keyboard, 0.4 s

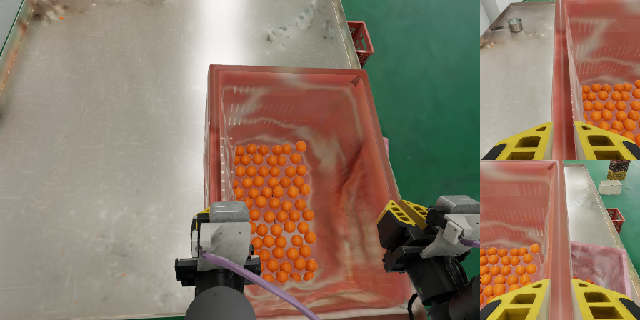R 284 404 127, -5 31 95, 100 -1 5, 14. L 7 402 108, -5 33 94, 100 1 6, 14. Camera 941, 9 89 44, 100 -10 0

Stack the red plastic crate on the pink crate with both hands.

R> d41 r2 w5 e3 x14 L> d42 f1 w20 e3 x14
